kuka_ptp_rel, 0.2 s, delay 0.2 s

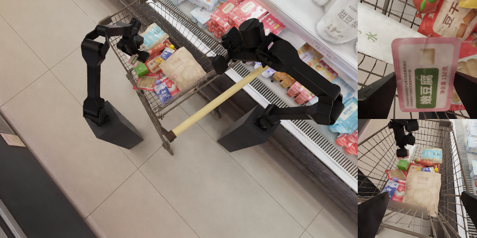R joints 1 70 75 -46 -1 0, 215 -125 481, 46 60 -65, 79 -61 -1, 85. L joints 36 135 86 -42 0 12, 392 279 116, 0 1 -100, -50 -87 -1, 56. Camera -225 16 1149, 24 0 -97, 3 -100 1

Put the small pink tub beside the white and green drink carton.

R: GRIP(85.9)
L: PTP_REL {A1 0.06, A2 1.43, A3 -0.28, A4 1.71, A5 0.00, A6 0.06}
L: GRIP(49.9)
